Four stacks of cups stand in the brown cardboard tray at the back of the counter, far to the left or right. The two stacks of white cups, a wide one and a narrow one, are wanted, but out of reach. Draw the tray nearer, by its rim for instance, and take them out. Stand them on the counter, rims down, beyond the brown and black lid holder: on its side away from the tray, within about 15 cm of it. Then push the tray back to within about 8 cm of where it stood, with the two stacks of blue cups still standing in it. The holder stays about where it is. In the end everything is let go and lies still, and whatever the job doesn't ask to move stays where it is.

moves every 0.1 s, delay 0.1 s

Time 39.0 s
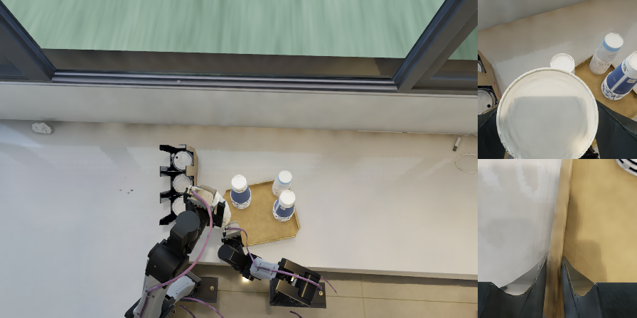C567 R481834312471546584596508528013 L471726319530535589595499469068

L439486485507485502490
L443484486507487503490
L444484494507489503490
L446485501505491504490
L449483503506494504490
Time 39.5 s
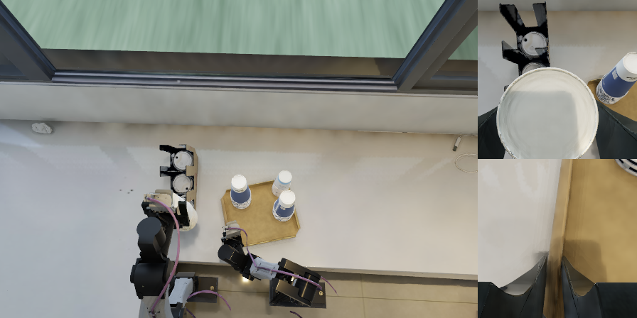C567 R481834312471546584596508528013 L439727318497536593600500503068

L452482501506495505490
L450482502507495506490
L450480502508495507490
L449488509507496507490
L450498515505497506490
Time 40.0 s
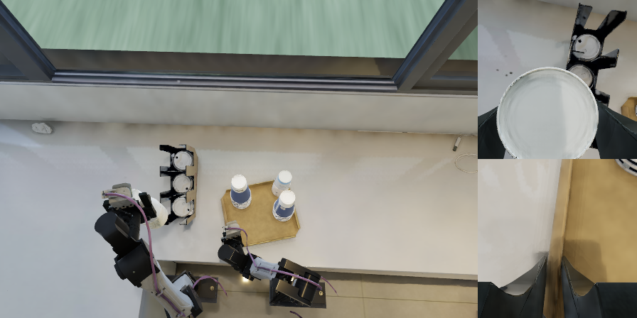C567 R481834312471546584596508528013 L411728322479537590597499524068

L460510527503501505490
L466521535502503503490
L480526544502508503490
L492527547503512504490
L504528551503516504490
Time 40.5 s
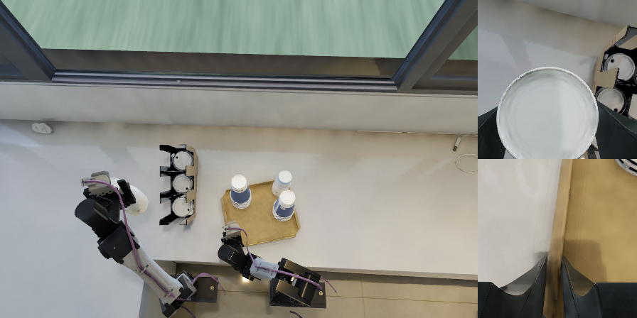C567 R481834312471546584596508528013 L394739338478535591597500523068

L510528552503518504490
L512529551503519504490
L511531550503519504490
L511534546504518504490
L511537543504517504490
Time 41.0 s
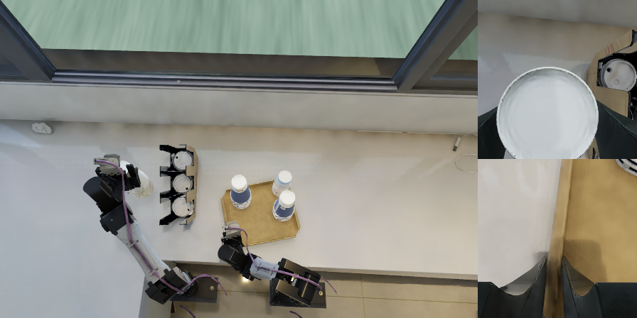C567 R481834312471546584596508528013 L394758360496535594600499505068

L512541536504516504490
L512543531504515504490
L512540524503513504490
L512536519503512504490
L511526515504511504490
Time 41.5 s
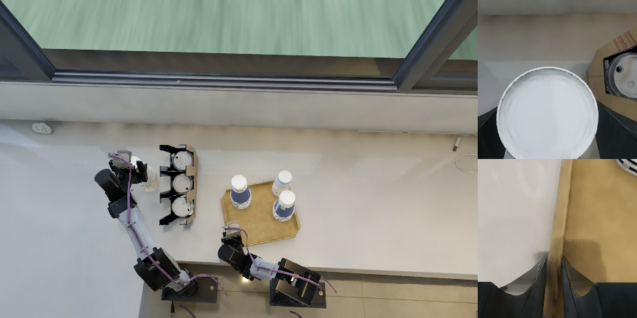C567 R481834312471546584596508528013 L395782372508536593600499492068

L511517512505510504490
L509514509505508504490
L508513506504506504490
L506514504503504503490
L503514503502503502490
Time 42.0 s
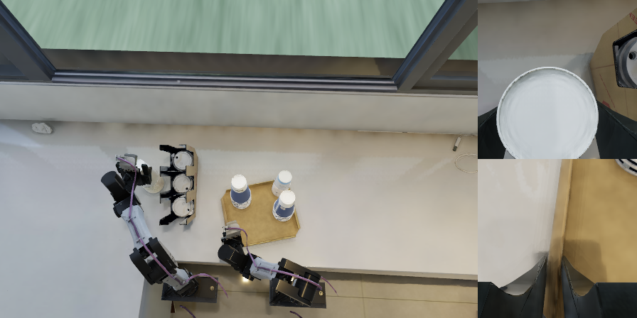C567 R481834312471546584596508528013 L395795373511537592599498489068

L501508503501502502490
L499507502500501501490
L500506502
L501506502
L502506502500502501520
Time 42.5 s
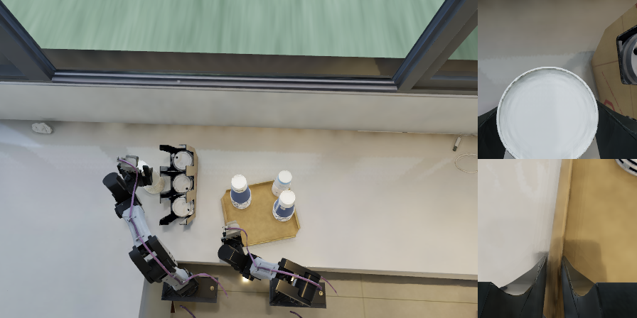C567 R481834312471546584596508528013 L395796374511536593599499488068

L502506502500502501520
L502505502500502501518
L502503502
L503502502
L503502502
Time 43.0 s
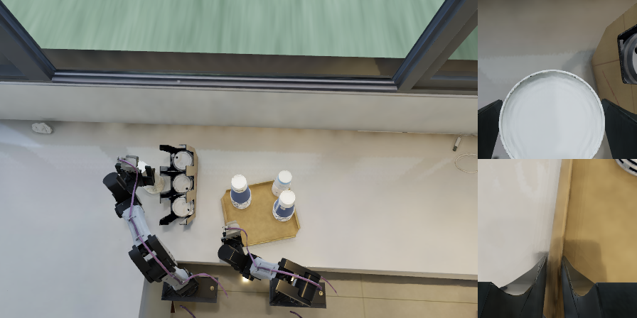C567 R481834312471546584596508528013 L395797374511536592599499488087

L502502502
L502502502
L502502502
L502502502
L502502502
L503501501
L503501501
L502501500
L502501500
L502501500
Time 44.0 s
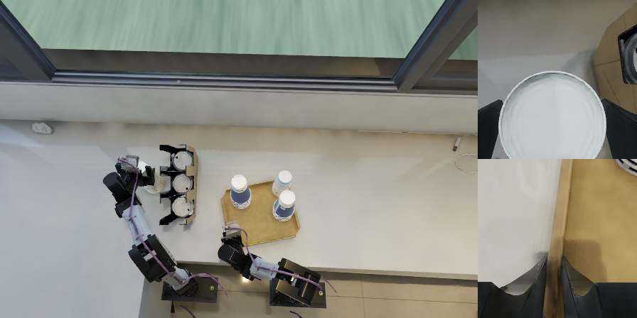C567 R481834312471546584596508528013 L395797374512536593599500487087

L502501500
hold
L501502500
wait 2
L501502499
L501493496
L501485493
L501468488
L498447486502500502500
L496427479505498505500
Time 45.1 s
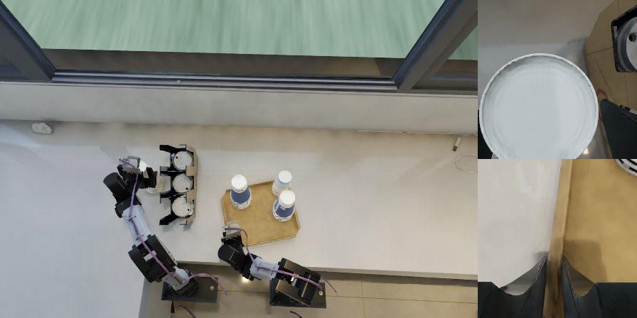C567 R481834312471546584596508528013 L397799371515543589599493487087

L497417473507497507500
L502425461505494507500
L506435453503492507500
L513444449500491507500
L518450448499492507500
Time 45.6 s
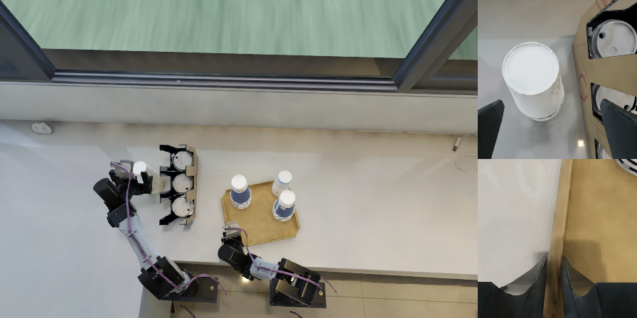C567 R481834312471546584596508528013 L400777354509544589600495492087

L530458457498497507488
L539462465499501507488
L550469480499508507493
L559474491500513506500
L562479498500516506500
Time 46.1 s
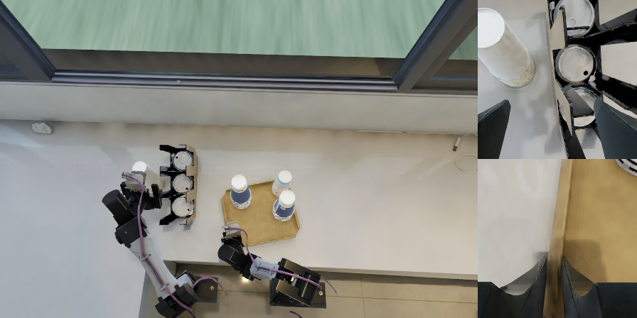C567 R481834312471546584596508528013 L420769341515551585599496485075

L562482498500516505500
L562483499500516505500
L561482499501515505500
L561484501501515504500
L560486502501515503500
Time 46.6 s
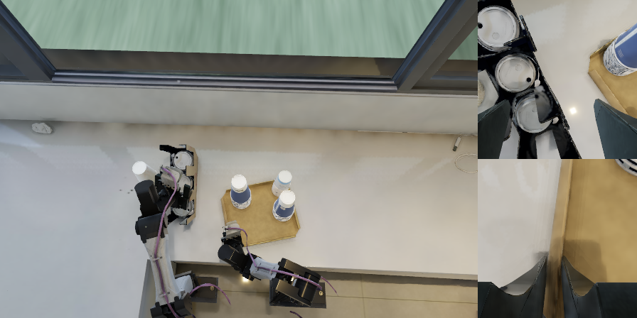C567 R481834312471546584596508528013 L449767341538555575590499456075

L560490506500516503500
L560495509499516502500
L559498513499516502500
L559498515500517501500
L559497518501518501500
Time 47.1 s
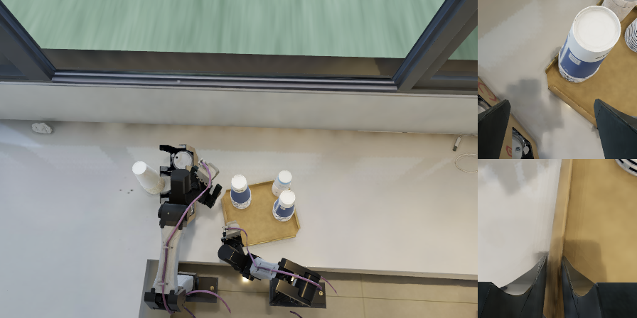C567 R481834312471546584596508528013 L477770344557558558572499431075

L559497519502519501500
L561497520503521500500
L562496520504523499500
L563497519504523499500
L563499517504524499500
